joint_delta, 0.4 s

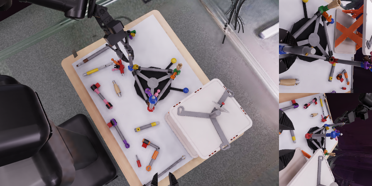R joints -62 -118 95 -128 -59 -16 40, 298 -304 272, 44 77 -46, 87 -50 0, 38. L joints -80 67 -104 -97 49 1 -43, 443 176 139, 10 -76 -64, -99 -12 -1, 16. Camera 270 -193 1102, 13 21 -97, 85 -53 0

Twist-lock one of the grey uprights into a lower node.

R500500500500500500500501 L523396528687452361309485
